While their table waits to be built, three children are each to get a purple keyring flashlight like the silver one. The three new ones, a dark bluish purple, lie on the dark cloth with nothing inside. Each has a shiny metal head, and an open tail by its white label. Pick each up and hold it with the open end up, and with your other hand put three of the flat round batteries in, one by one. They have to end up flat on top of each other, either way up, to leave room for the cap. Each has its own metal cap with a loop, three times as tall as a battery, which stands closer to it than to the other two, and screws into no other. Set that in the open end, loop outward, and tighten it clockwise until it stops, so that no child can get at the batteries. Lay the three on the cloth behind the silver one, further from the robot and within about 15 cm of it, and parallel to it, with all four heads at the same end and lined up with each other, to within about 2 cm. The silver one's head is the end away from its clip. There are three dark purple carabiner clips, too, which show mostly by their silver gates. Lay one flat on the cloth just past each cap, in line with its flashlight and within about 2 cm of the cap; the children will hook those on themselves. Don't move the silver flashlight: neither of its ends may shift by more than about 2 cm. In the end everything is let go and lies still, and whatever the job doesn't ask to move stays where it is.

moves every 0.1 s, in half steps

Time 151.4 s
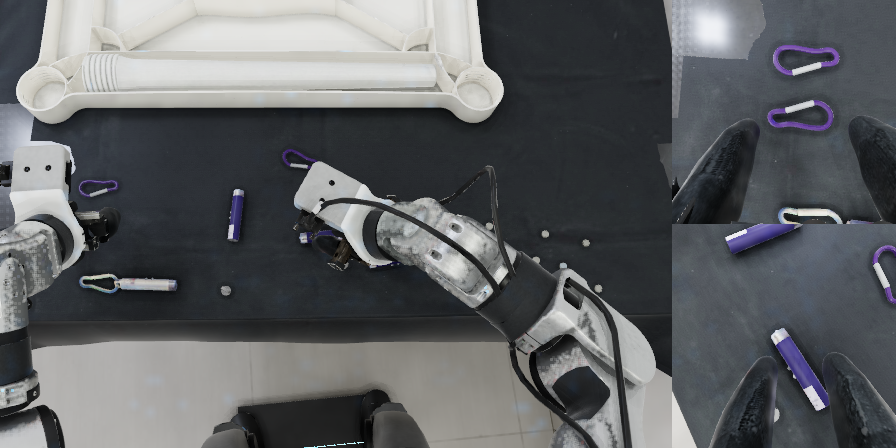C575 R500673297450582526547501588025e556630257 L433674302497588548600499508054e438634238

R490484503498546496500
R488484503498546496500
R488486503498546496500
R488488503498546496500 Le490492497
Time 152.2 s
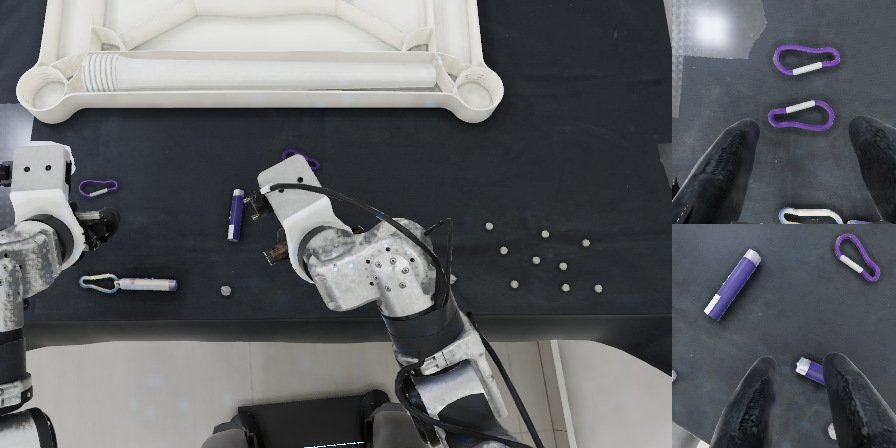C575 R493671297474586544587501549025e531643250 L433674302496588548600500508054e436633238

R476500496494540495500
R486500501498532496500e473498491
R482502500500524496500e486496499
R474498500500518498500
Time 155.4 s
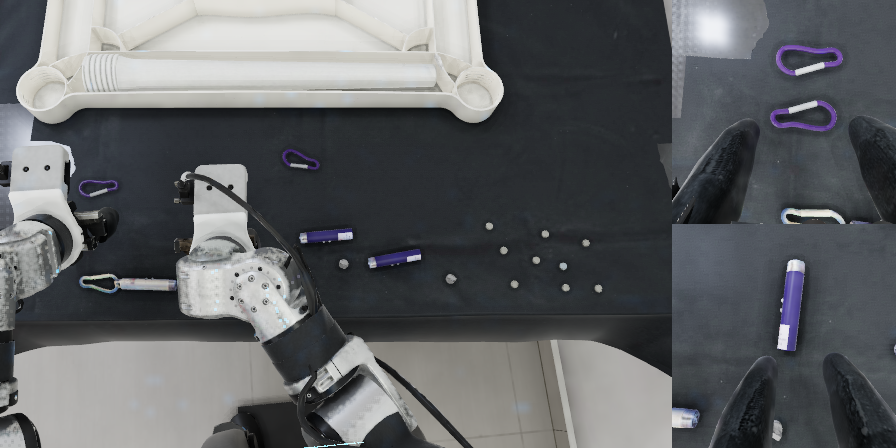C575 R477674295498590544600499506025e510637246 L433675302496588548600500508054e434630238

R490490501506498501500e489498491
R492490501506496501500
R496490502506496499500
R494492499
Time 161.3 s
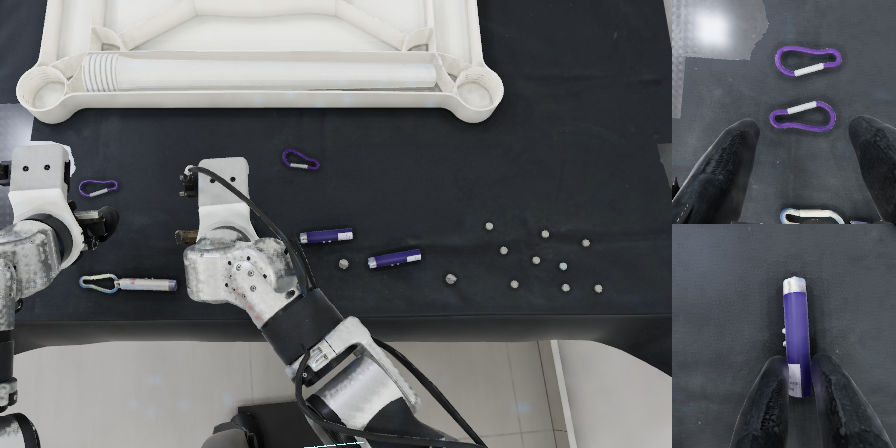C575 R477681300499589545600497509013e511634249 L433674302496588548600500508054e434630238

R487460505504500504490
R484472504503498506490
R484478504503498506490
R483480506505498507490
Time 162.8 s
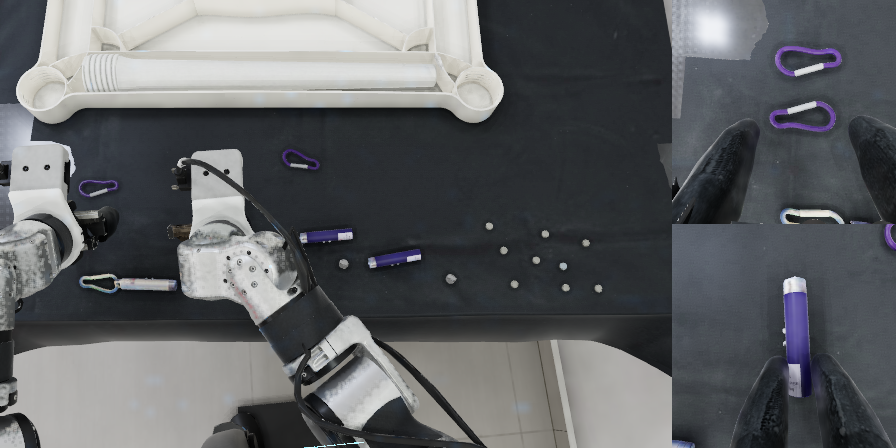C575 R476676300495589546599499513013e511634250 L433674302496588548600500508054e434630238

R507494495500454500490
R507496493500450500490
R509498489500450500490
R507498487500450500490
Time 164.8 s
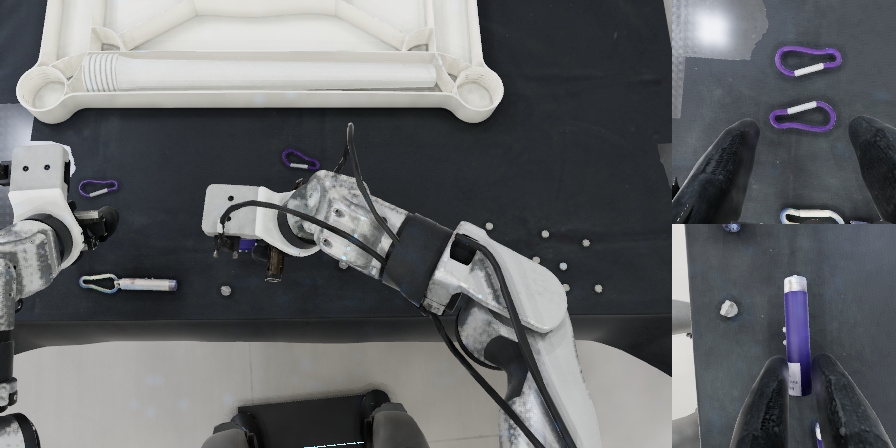C575 R482675292454589498501502600012e538621267 L433674302496588548600500508054e434630238

R513500509504470502490
R511502511504482502490
R507502513504490502490
R507502515502494502490
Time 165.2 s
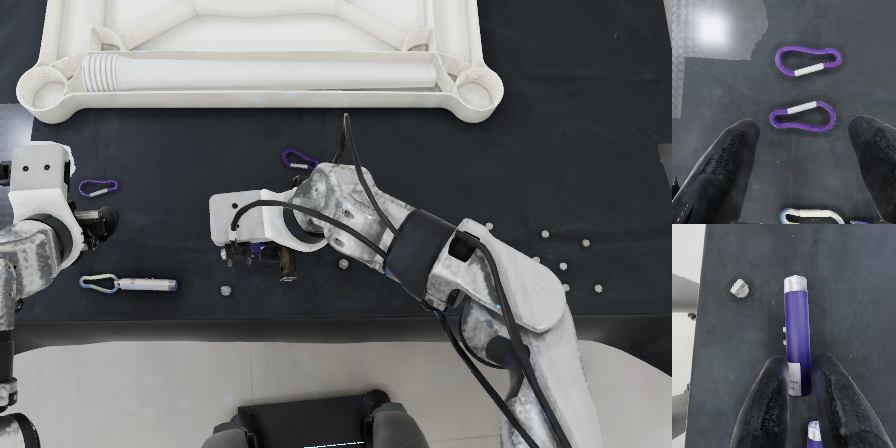C575 R484677291454589492487502599012e538620267 L433674302496588548600500508054e434630238

R505500515
R503500514
R503500512
R503502512
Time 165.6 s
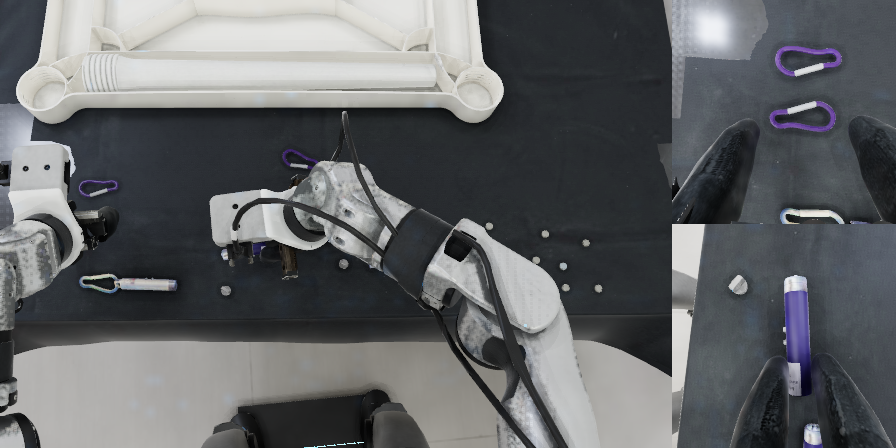C575 R484677292454589491484502599012e537621267 L433674302496588548600500508054e434630238

R505502513
R503502512
R503502512
R503502510
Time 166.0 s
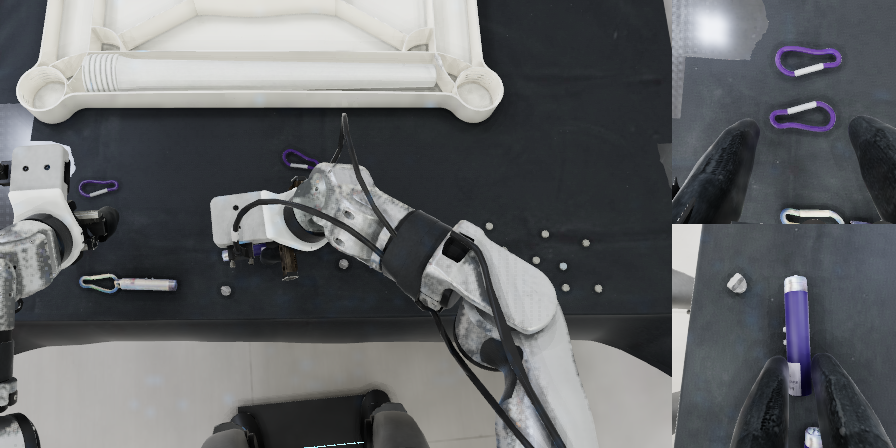C575 R484678292454588491484502599012e537621266 L433674302496588548600500508054e434630238

R505502513
R505502513
R505502513
R503502510
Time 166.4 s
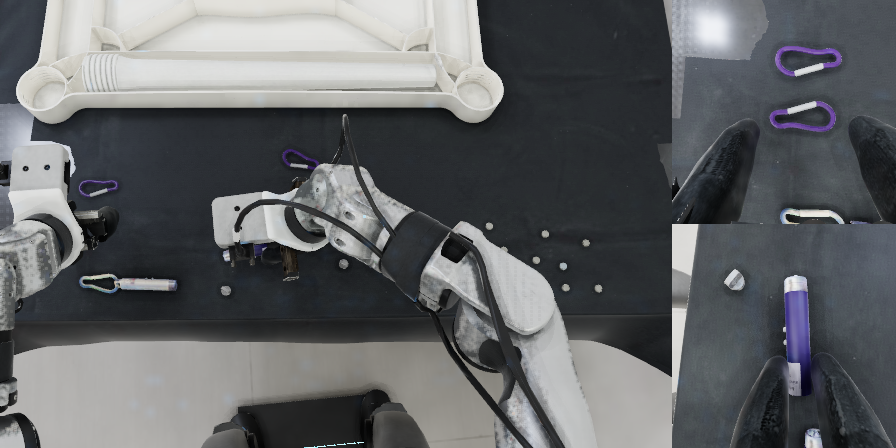C575 R484679292454588491484502599012e537622266 L433674302496588548600500508054e434630238

R503502510
R503502512
R505502513
R505500513
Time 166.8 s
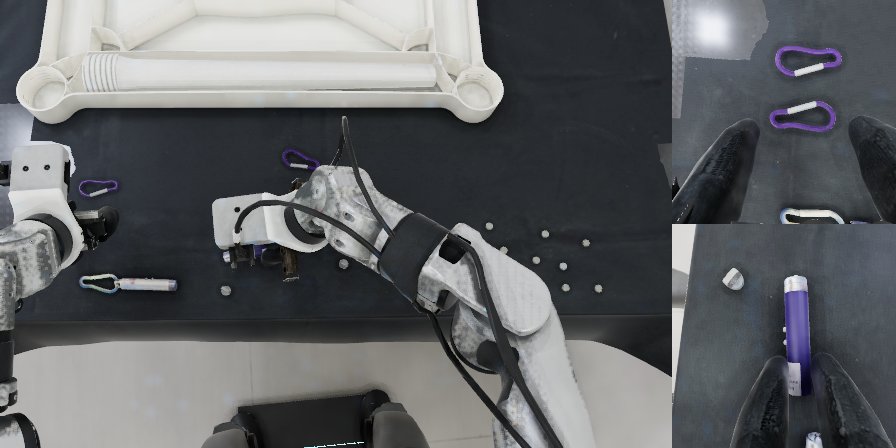C575 R484680292454588491484502599012e536622266 L433674302496588548600500508054e434630238

R505498511
R503498512
R503498510
R505498513
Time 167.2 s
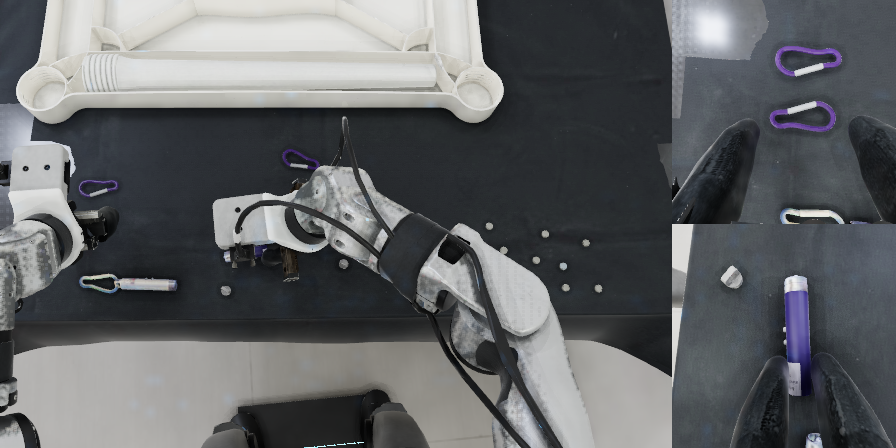C575 R484681292454589491485502599012e536622266 L433674302496588548600500508054e434630238

R503496510
R501496508
R500496504
hold
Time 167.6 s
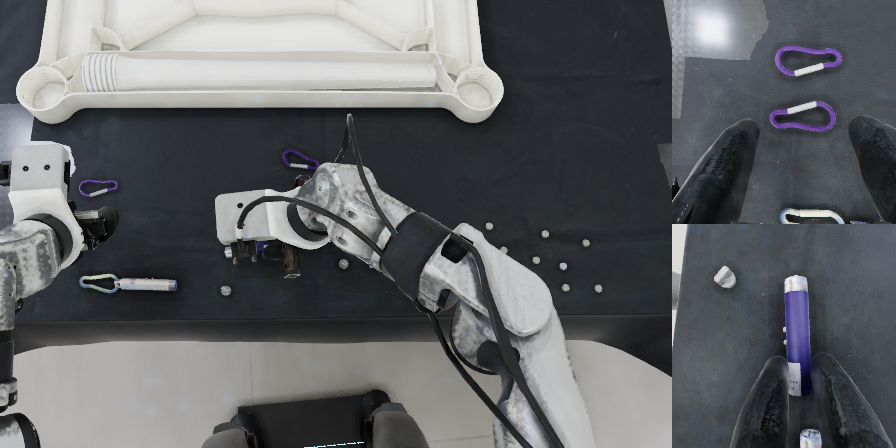C575 R484680293453588492486501599012e537623266 L433674302496588548600500508054e434630238

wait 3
R500504500
R500508500
R500510500
R498510498
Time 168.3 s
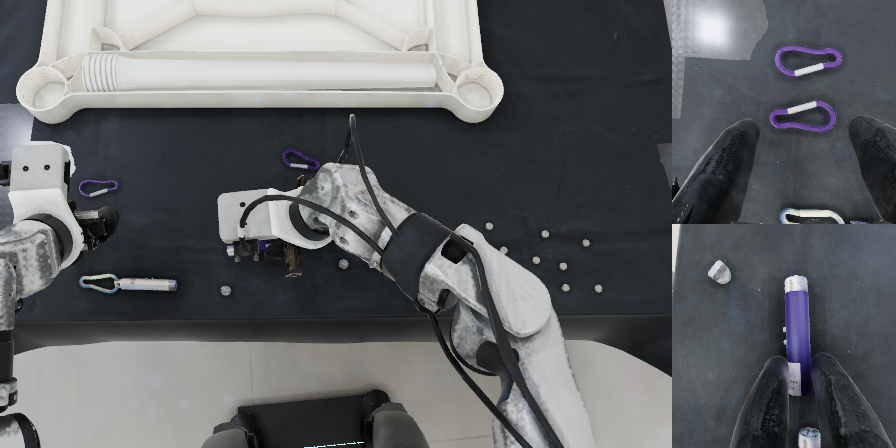C575 R485681293453588493487501599012e536623266 L433674302496588548600500508054e434630238

R498508498
R498504498
R496502498502498500514
R496502496500498500510
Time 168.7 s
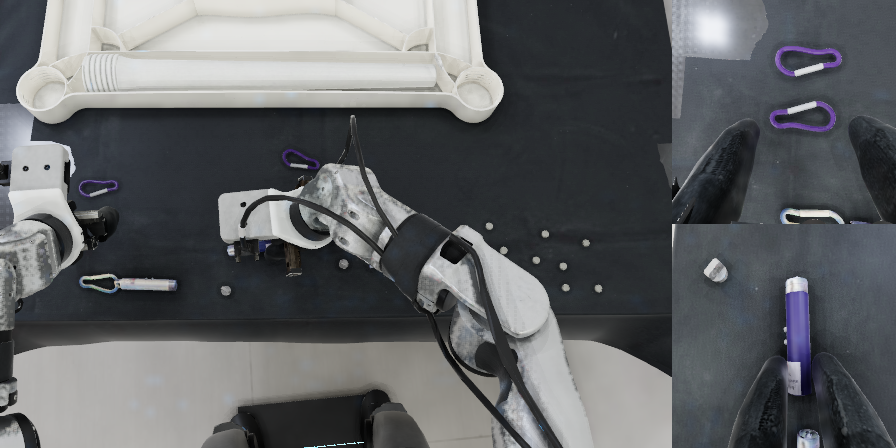C575 R484682294453588493487501599018e536623266 L433674302496588548600500508054e434630238

R496502496500496500507
R500502496
hold
hold
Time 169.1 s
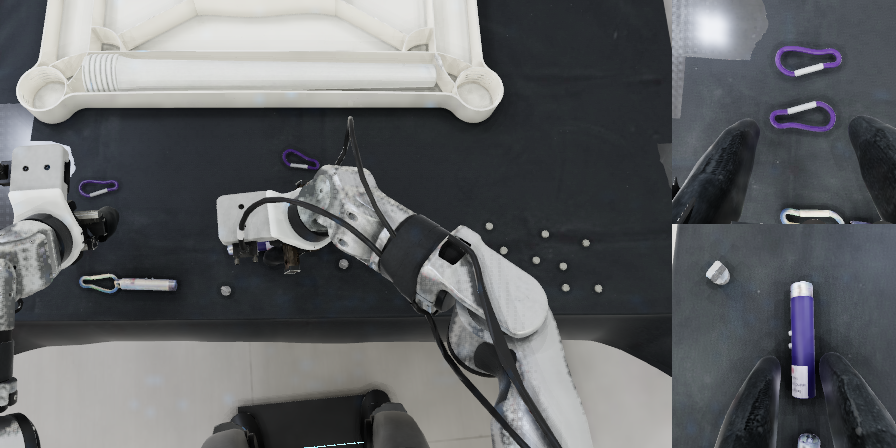C575 R484682293453588493486500599022e536623266 L433674302496588548600500508054e434630238

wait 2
R500488500
R500476500
R500466502
R498468502
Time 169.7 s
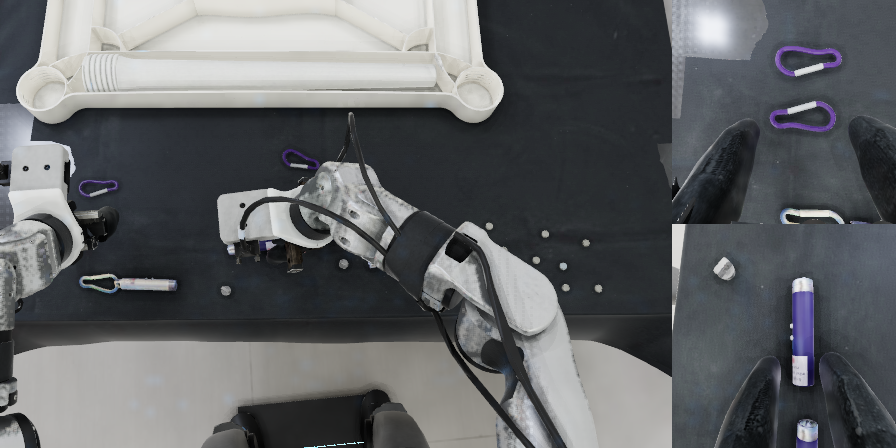C575 R485679293455589493485500599022e538622266 L433674302496588548600500508054e434630238

R500474502500504502500 L512498503502502500500
R504480502500506502500 L524496506502504500500
R508480505500508502500 L533492509502506498500
R506480505502508504500 L537492510502506498500
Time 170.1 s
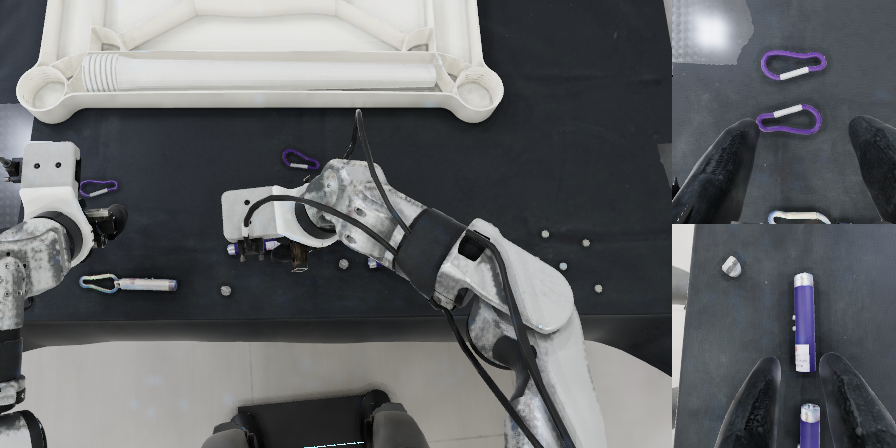C575 R487677293455589494487501599022e540620267 L436674303497587549600500506054e435631238

R506480503502508504500 L537492510504506498500
R506480503500506504500 L539492510504508498500
R508482501500506502500 L537490510504508498500
R506486503500506502500 L529494507
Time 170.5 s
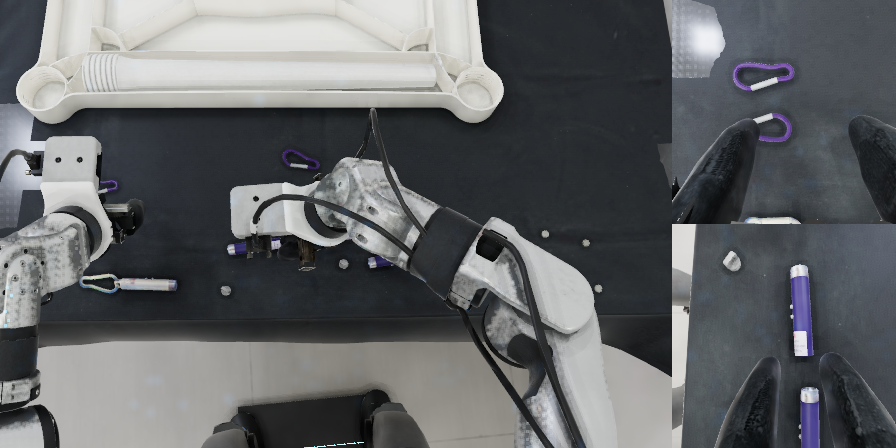C575 R489675293455589496490500600022e543619267 L442673304498586550600500503054e437632240

R510486503500508504500 L531494509
R516488504500512504500 L533492509502504498500
R522488504500514504500 L537492510502506498500e505496509
R522488502500514504500 L537492510502508498500e503496508
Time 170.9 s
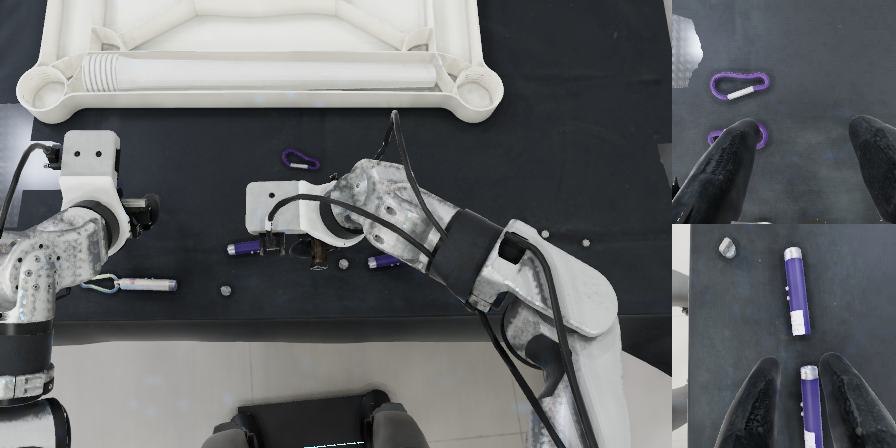C575 R493674294454589498496500600022e547619266 L446671306500586552600500501054e439632241

R520488502499512506500 L539494510504508498500
R522486502499512506500 L541496508502506498500
R522486502500514504500 L541494510502506498500
R514488503500510504500 L531494507502506498500
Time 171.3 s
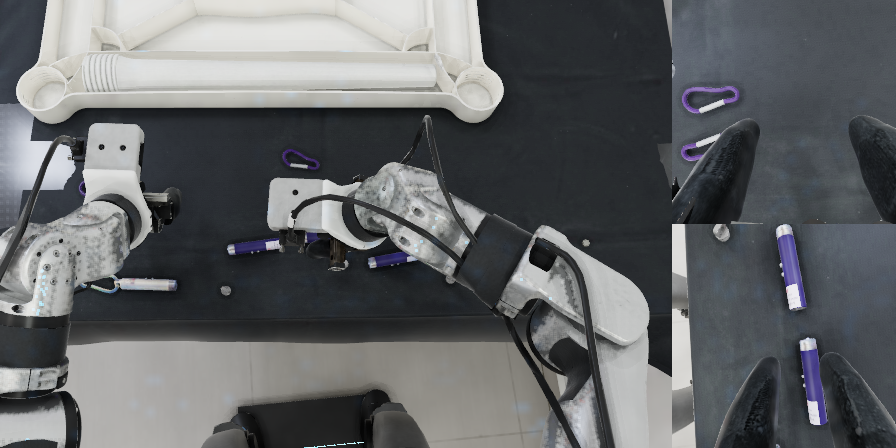C575 R498672294453588501503500600022e552619265 L452670308502585553600499498054e441633243

R514490501500510504500 L529496507502506500506
R518490504502512504500 L533498507502506500506
R526490504502514504500 L541498508502508498500
R524488504502514504500 L539496510504508498500
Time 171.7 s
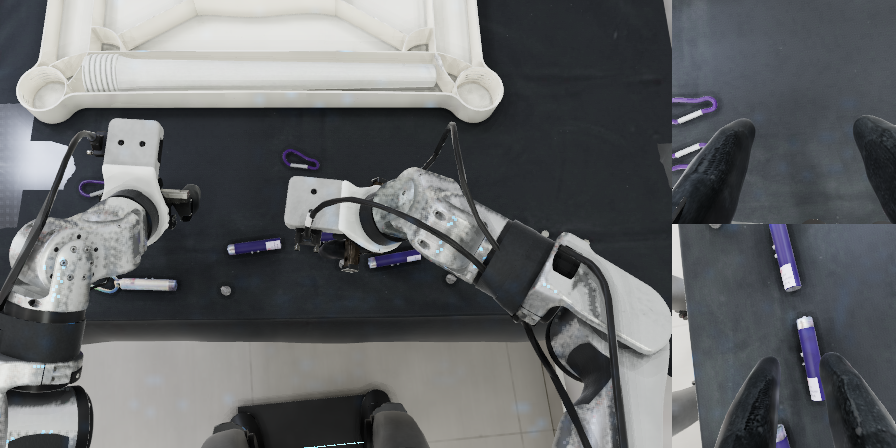C575 R502672294453588505509500600022e556618263 L457670309504584554600499495059e443633244

R524488504500514504500 L539496510504508500500
R524488504500514504500 L539496512504506500500
R526490504499514506500 L539496512504506500500
R518490504502510504500 L527496509
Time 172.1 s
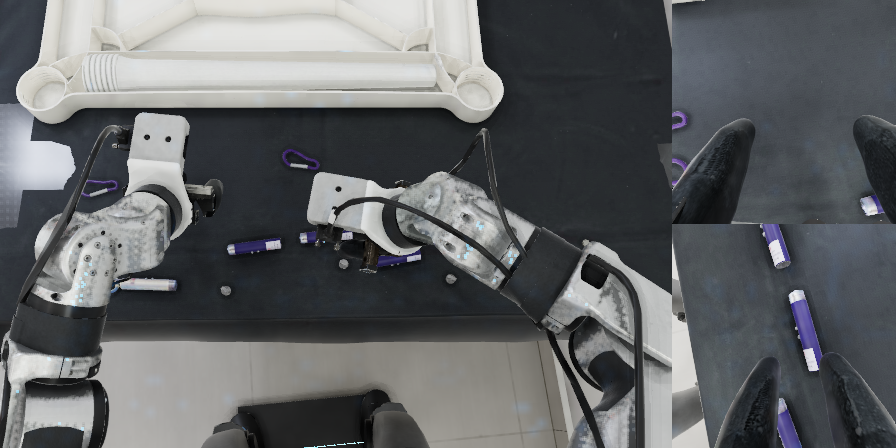C575 R507671294452588507516500599022e560618261 L463669310506583555600498491059e445633246

R516490504502510504500 L526500506502504500500
R518492504502512504500 L529502507502506500500
R526494506502516504500 L537502510502506500500
R526492506502514504500 L537502510502506500500
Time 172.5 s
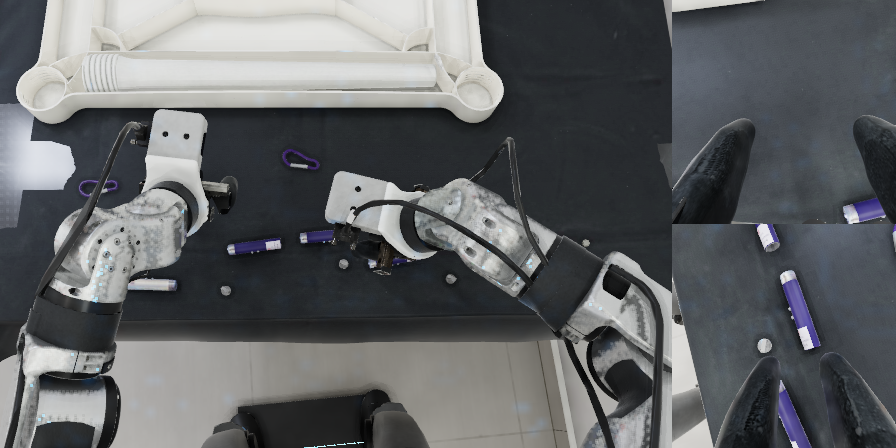C575 R511671294452587511523500597022e564618259 L468670312508583556599499489059e448634247

R526490506502514504500 L537502510504506500500
R526490506502514504500 L535502511504506500500
R526492504502514504500 L537500512504508500500
R518492506502510504500 L529500509502506500500
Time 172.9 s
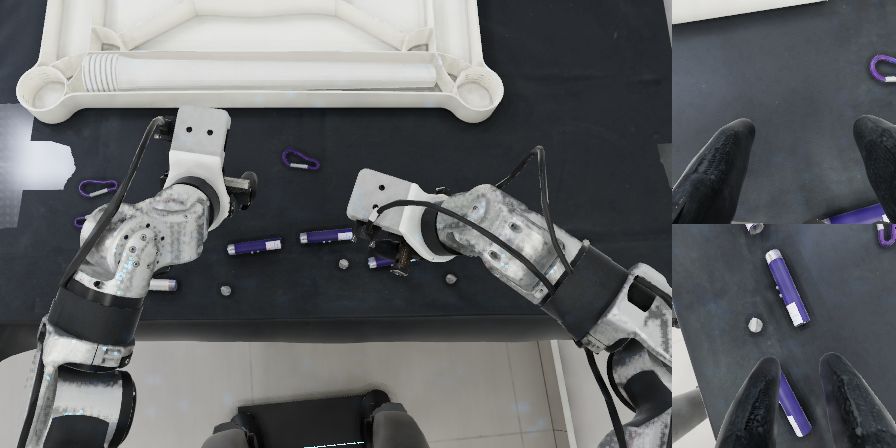C575 R516671294453587515530500595022e567617256 L473670314509582557599499486059e451634249

R520492506502510504500 L529502507502506500500
R520492506502512504500 L533504507502506500500
R527494507502514504500 L539504510504508500500
R526494506502514504500 L539504510504506500500
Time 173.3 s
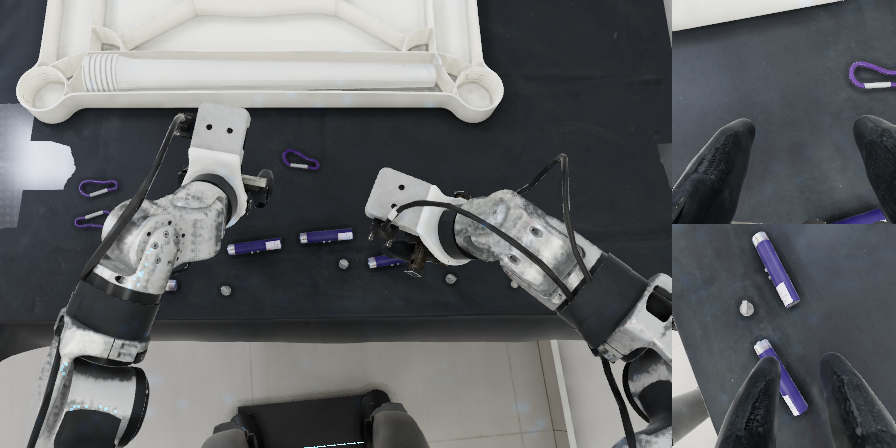C575 R520671295453586517535500594022e570617254 L477670315511581558599499483059e453634250

R526494506504514504500 L539504510504506500500
R526492506504514504500 L541504510502508500500
R526492506504514504500 L539504510502508500500
R519492508502510504500 L529504507502506500500
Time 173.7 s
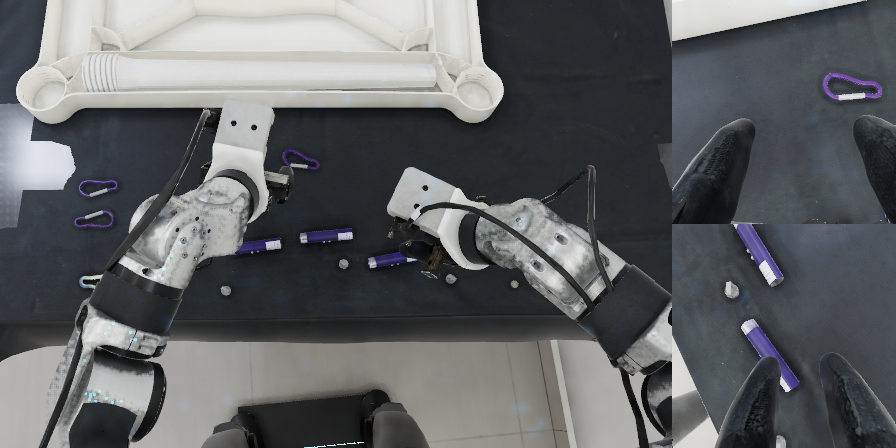C575 R525671295454586522542500591022e573616251 L483671316513580558598499480059e457633251

R521494508502512504500 L529506507504506500500
R527496507502514504500 L533506509504506500500
R535498507502518504500 L541506512504508498500
R533496509504516504500 L539506512504506500500
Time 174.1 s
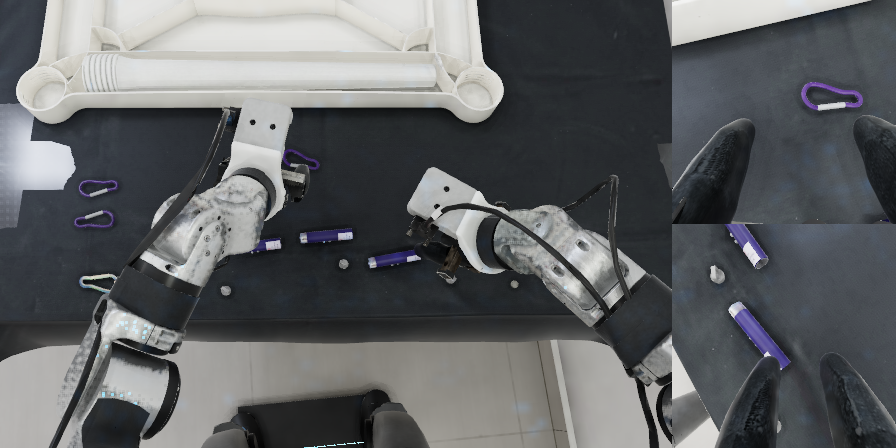C575 R530672295454585525548500588022e575616248 L488673318514579559597499478059e459633252

R533496509504516504500 L537508512504506500500
R535496511504516502500 L537508510504508500500
R527496511504514502500 L529504507502506500500
R527496511504514502500 L522508506
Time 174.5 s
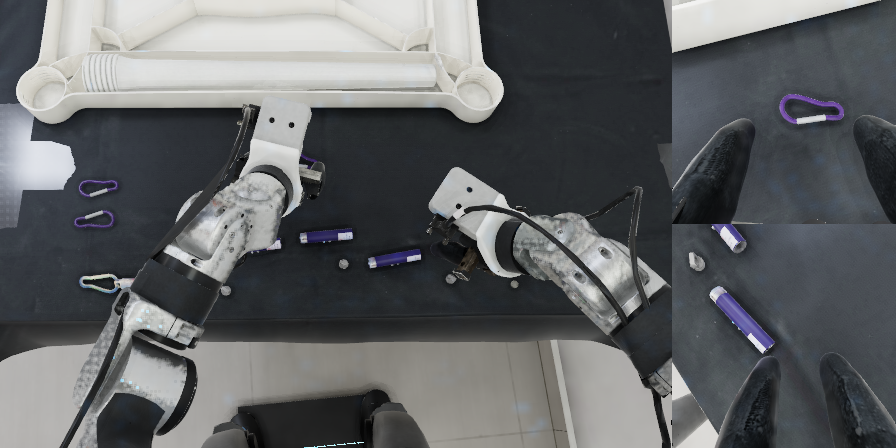C575 R535672295455585529554500584022e577615246 L492674319516579560597499476059e463632254

R531500509504516502500 L518510506
R537500510504518502500 L513514507
R537500510504518504500 L513514507
R537498510504516502500 L513514507
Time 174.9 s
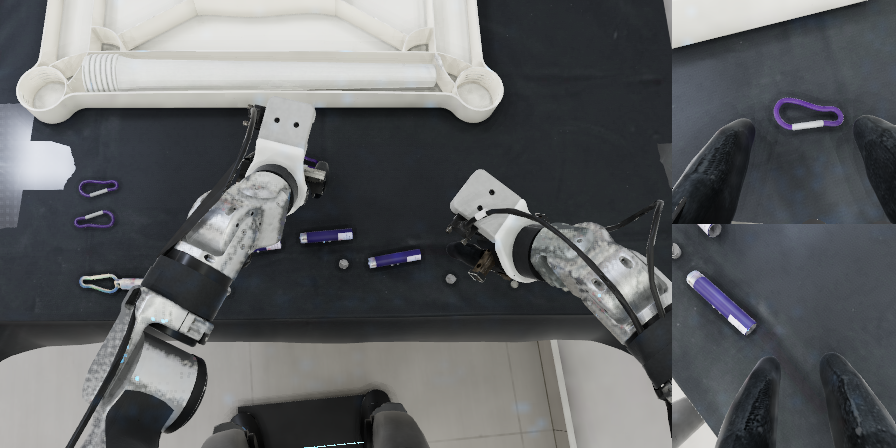C575 R540673295457584533561500579022e578615243 L493677321516579560597498476059e465631254

R533498511504516502500 L513512507
R531498511504514502500 L513510507
R523498508502510502500 L512506505
R523496508502510500500 L510502503
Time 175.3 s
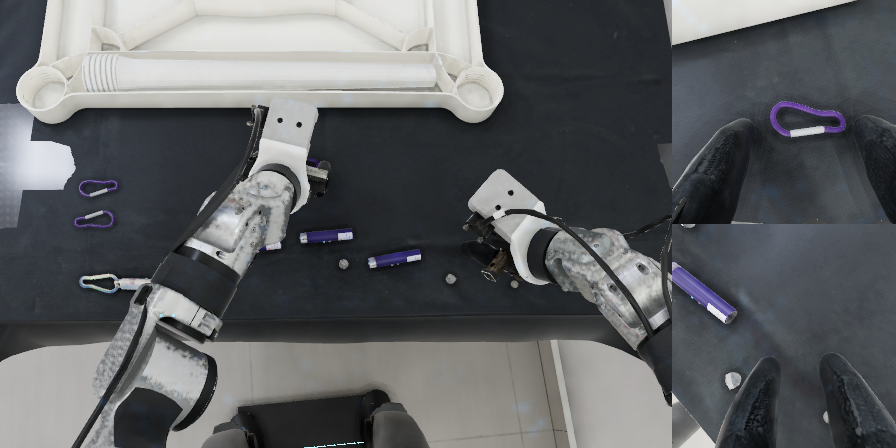C575 R544674296458584536565500576022e579614242 L493679321516579560597498476059e467630255

R524498506502510500500 L510498501504506502500
R526498506502512502500e505504486 L512496499504506500500
R525498508504512502500 L512494501
R523496510504510500500 L510496499
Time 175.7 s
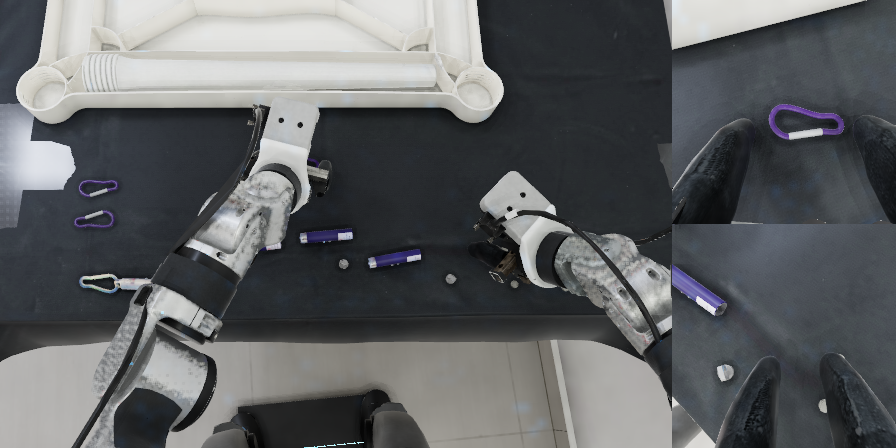C575 R547675296459583537569501572022e580615240 L494679322517578560597499475059e467630255

R521496508504508500500 L508500499
R521496508504508500500 L506498501
R521498508502508498500
R521496508502508498500
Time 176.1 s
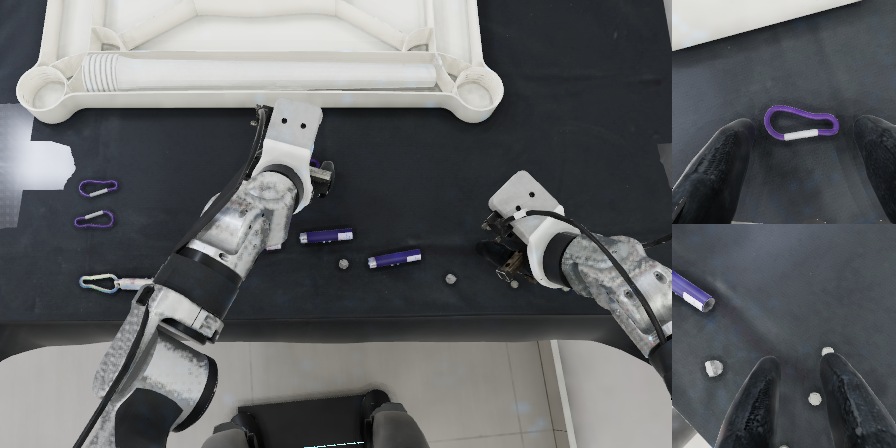C575 R548675296460583539570501571022e580615239 L495679322517578560597499474059e467630255

R520498506502508498500
R518498504502508500500
R518496506502508500500
R518496506502506500500
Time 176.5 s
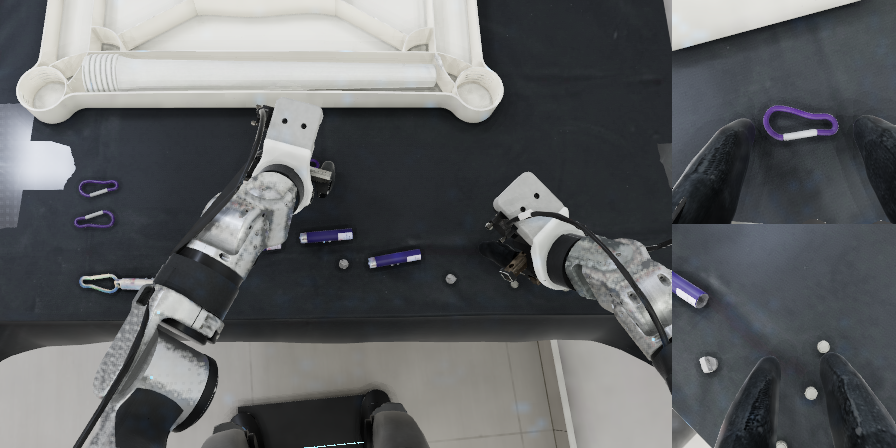C575 R550675296461583540572501570022e581615239 L495679322517578560597499474059e467630255

R516496505502506500500
R516498505502506500500
R516496505502506500500
R516496505502506500500
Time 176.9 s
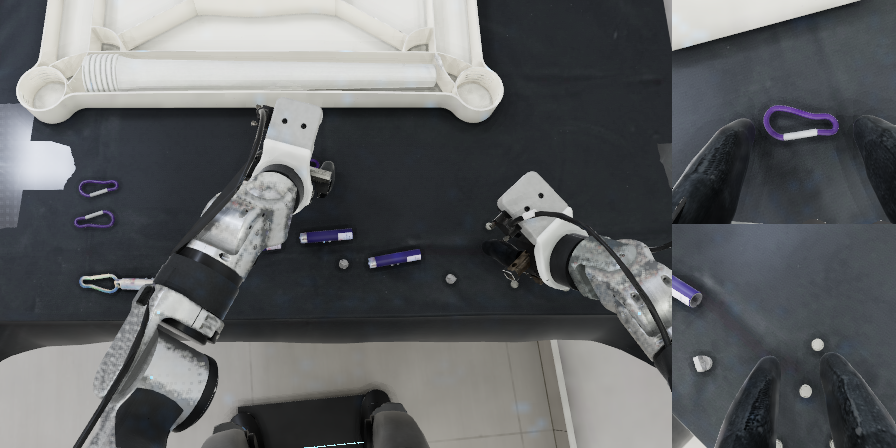C575 R551675296461582541573500569022e581615239 L495679322517578560597499474059e467630255

R516498504502506500500
R516498504502508498500
R516496505502508498500
R516496505500506500500
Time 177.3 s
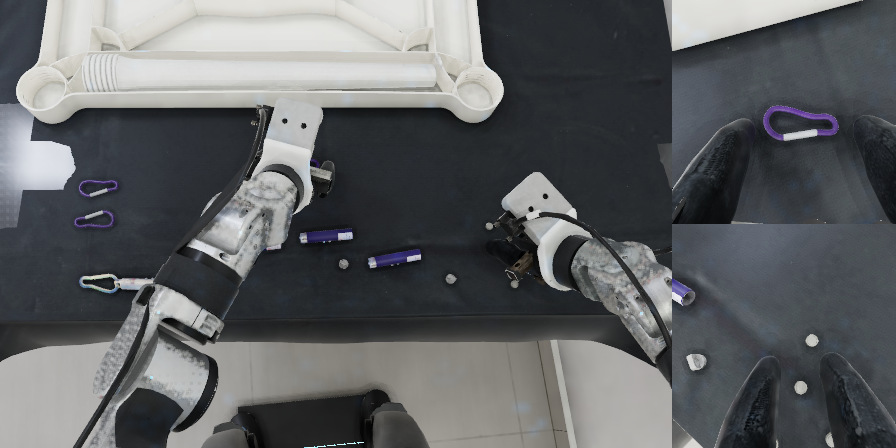C575 R552676297462582542574500567022e581615238 L495678322517578560597499474059e467630255

R518498504500506500500
R518498504500506500500
R514496503
R512496505
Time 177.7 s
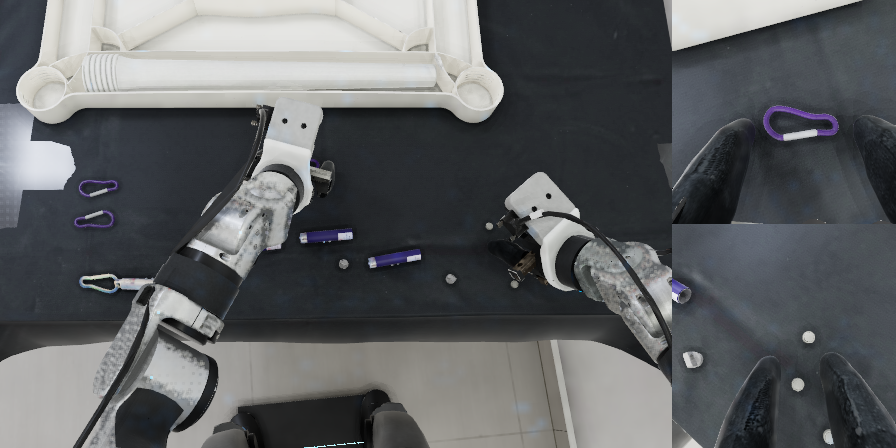C575 R553676297462582542575500567022e581615238 L495678322517578560597499474059e467630255

R510496503
R510496503
R508496503
R508496505
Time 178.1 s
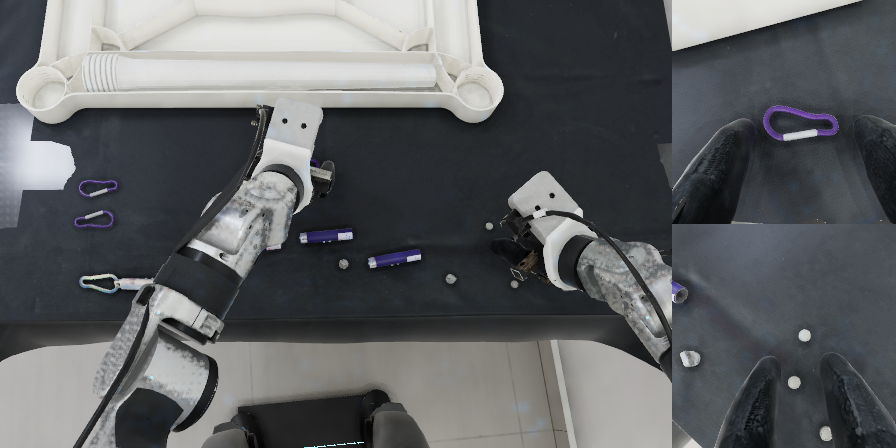C575 R553676297462582543575500566022e581614238 L495678322517578560597499474059e467630255

R506498503
hold
hold
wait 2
L498508500500504500500
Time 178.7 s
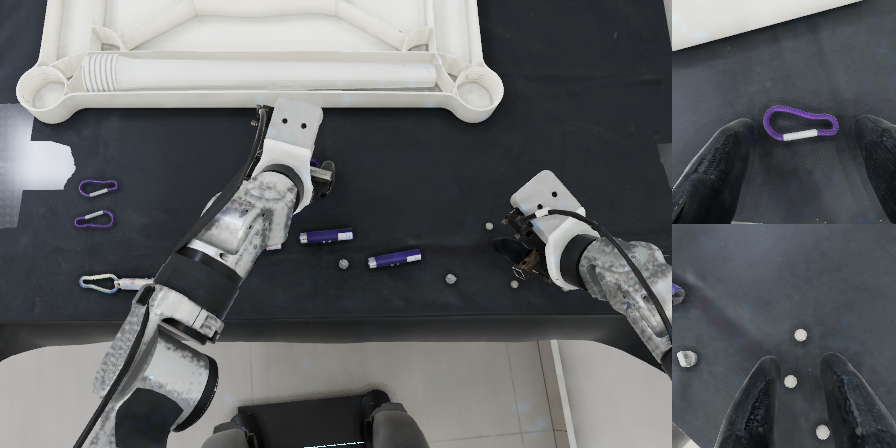C575 R554675297463582543576500565022e581614238 L495679322517578560596499474059e467630255

L498516502498508502500
L496520504500512502500
L494514501500508502500
L496512500
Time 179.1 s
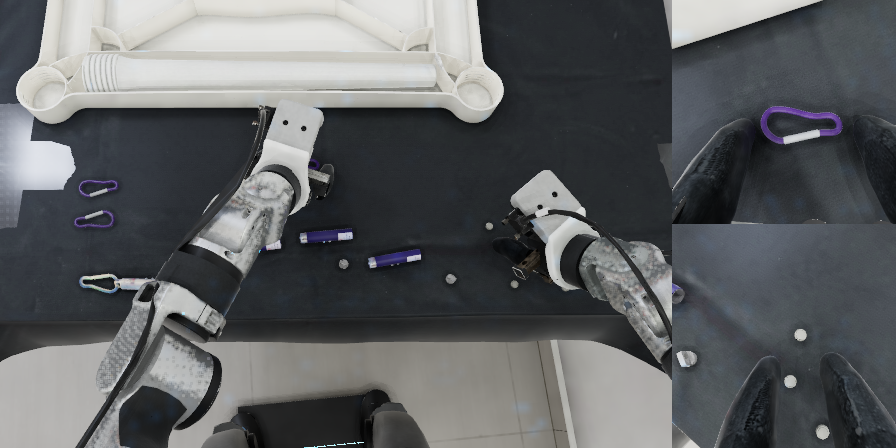C575 R554675297463582543576500565022e581614238 L495681322521578559595499468059e468629255

L496510500
L496510500
L498506500
L498506498
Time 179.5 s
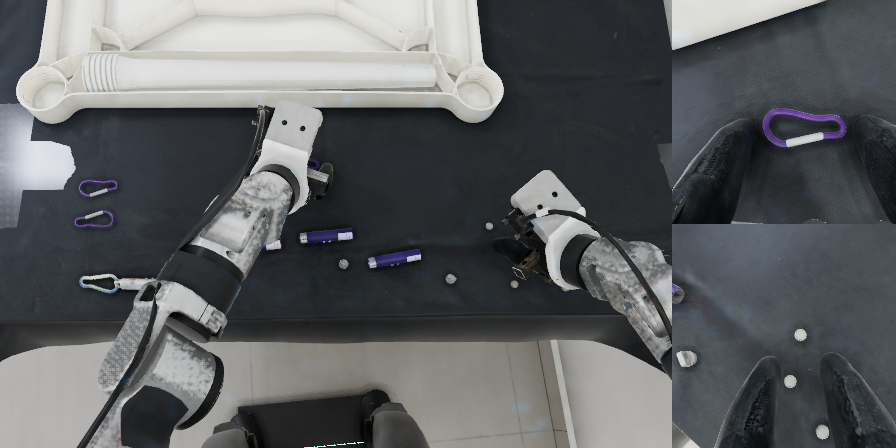C575 R554675297463582543576500565022e581614238 L495681322521577560595499468059e468629256

L498506496
L498506496498500500481
L498504496498500500481
L498504496498500500488
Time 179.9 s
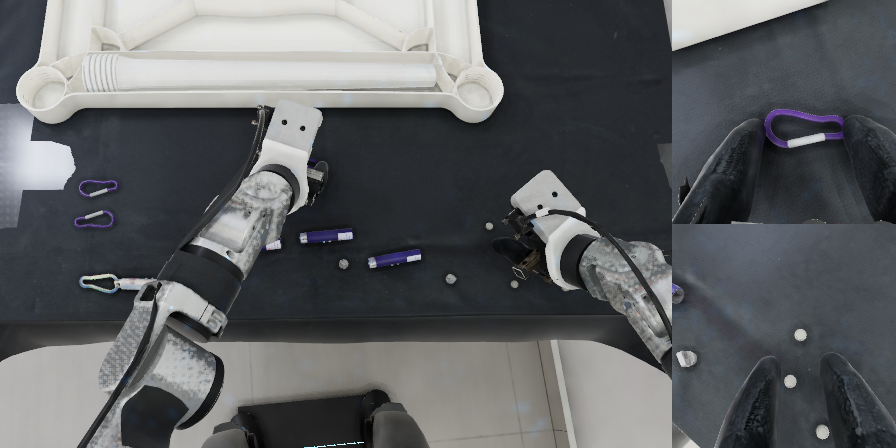C575 R554675297463582543576500565022e581614238 L495681323521577560595499468047e468629256

L498504496498500500494
L498504498498498500494
L498504498498498500494
L498504498498498500504
L498504498
L498498498
L498492498
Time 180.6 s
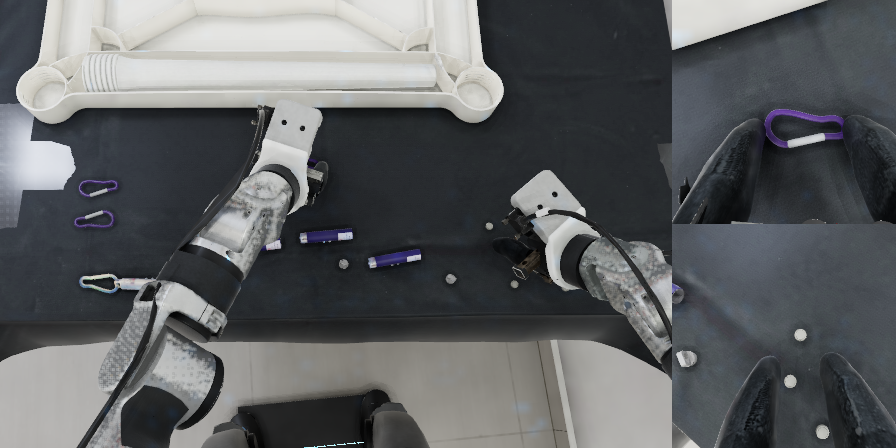C575 R554675297463582543576500565022e581614238 L495681322520578559595499468047e468629256

L498480498
L500468500
L506458505
L509464507
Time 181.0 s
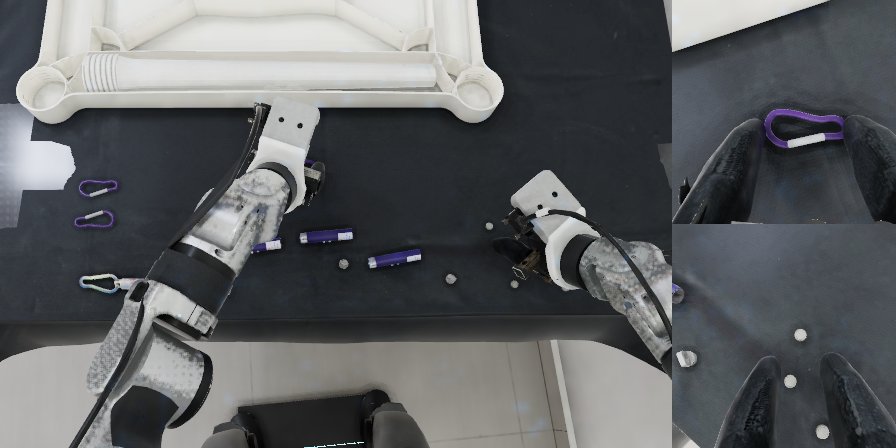C575 R554675297463582543576500565022e581614238 L494679321519579558595500469047e466629255

L507476507
L505480509
L503482510
L505482511506500499500
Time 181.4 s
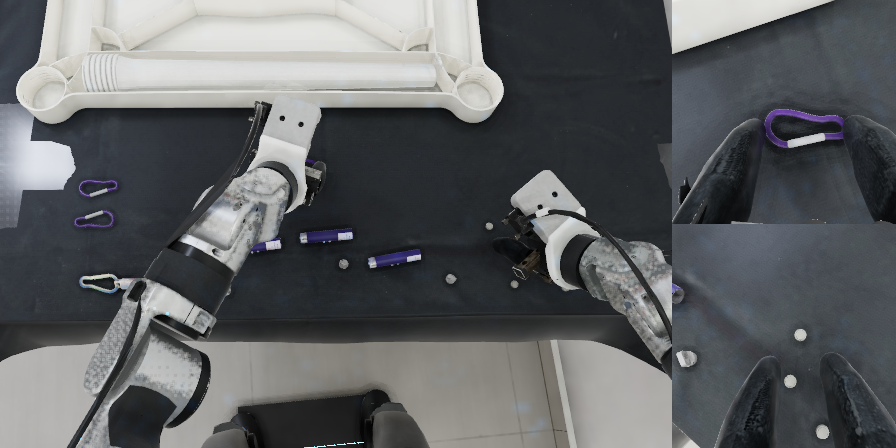C575 R554675297463582543576500565022e581614238 L494678321519580557595499469047e466629256

L505486509
L503488508
L503490506
L502494504
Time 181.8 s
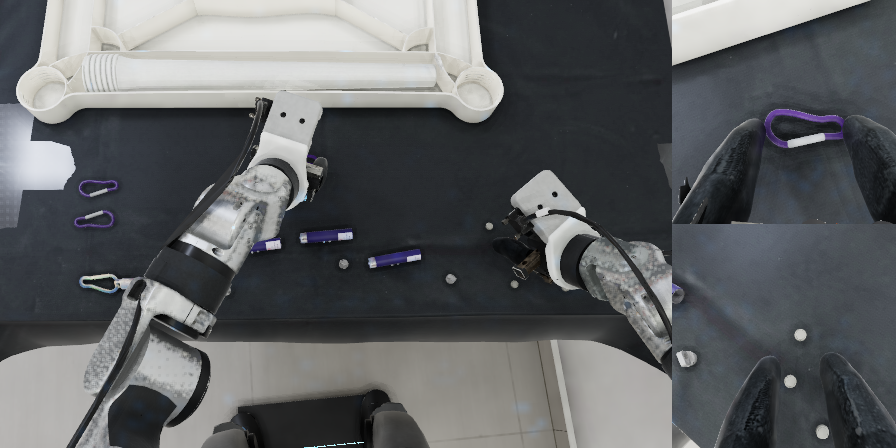C575 R554675297463582543576500565022e581614238 L494676322520578559595500469047e466629256

hold
hold
hold
hold
L488498495
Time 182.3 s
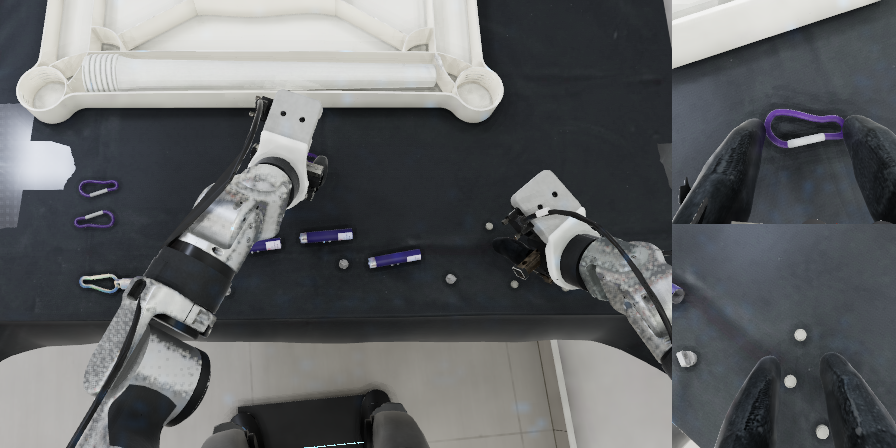C575 R554675297463582543576500565022e581614238 L494676322520578559595500469047e465629256

L477496490500496500500
L471496485
L474496481498496500500
L473494483498496500500
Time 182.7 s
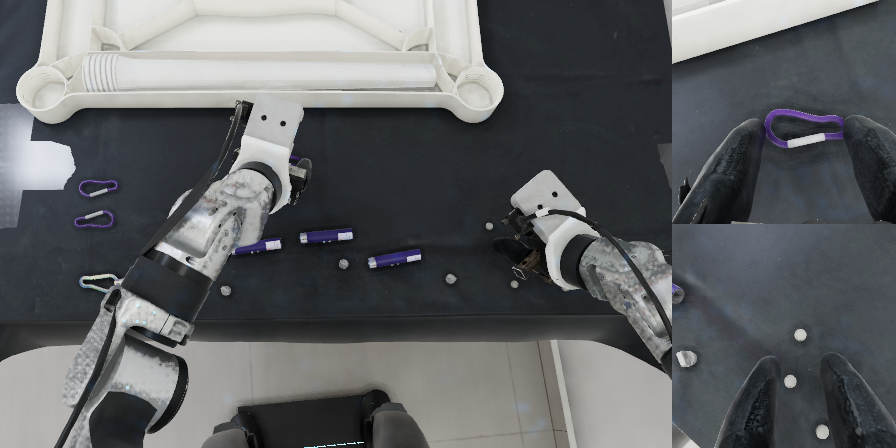C575 R554675297463582543576500565022e581614238 L489675320518578560596500471047e460631254

L473494483498494500500
L473496483498494498500
L479498486
L479496486500496500500
